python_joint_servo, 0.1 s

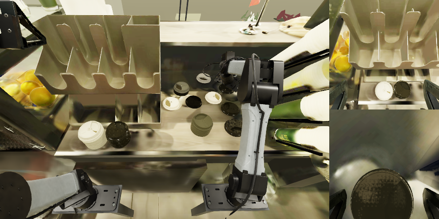R joints -8 139 110 -28 26 33, 569 -408 36, 43 -50 -75, -76 -65 0, 98. L joints 28 69 121 -93 21 17, 207 289 439, 79 0 -61, 1 -100 0, 98. Camera -74 -3 548, 66 -2 -75, -1 -100 1
right.servo_j([-0.147, 2.420, 1.916, -0.482, 0.449, 0.575])
right.gripper.move(0.098)
left.servo_j([0.486, 1.200, 2.107, -1.620, 0.375, 0.304])
left.gripper.move(0.098)

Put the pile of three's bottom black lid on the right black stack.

right.servo_j([-0.137, 2.425, 1.896, -0.457, 0.450, 0.576])
